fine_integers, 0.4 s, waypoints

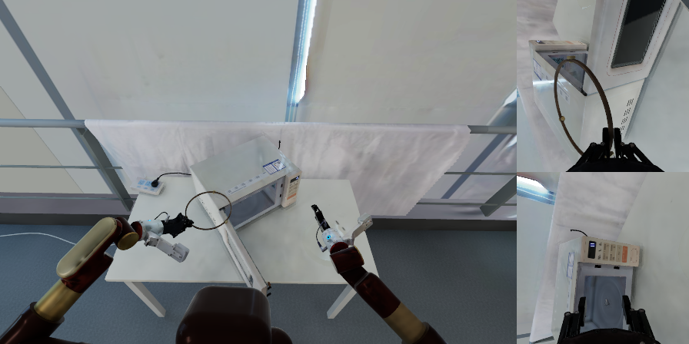R 522 -280 309, 90 12 -41, -34 -37 -86, 49. L 467 204 310, 53 -53 -66, -49 44 -75, 7. Camera -52 -39 1168, 68 -1 -74, 0 -100 2
52162,-28005,30929,-18580,11464,-10853,4896,46667,20447,31014,-10379,24000,-11044,677

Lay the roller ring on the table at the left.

52767,-31113,29894,-18556,11700,-11283,4970,43769,31975,27963,-11921,22991,-10428,0
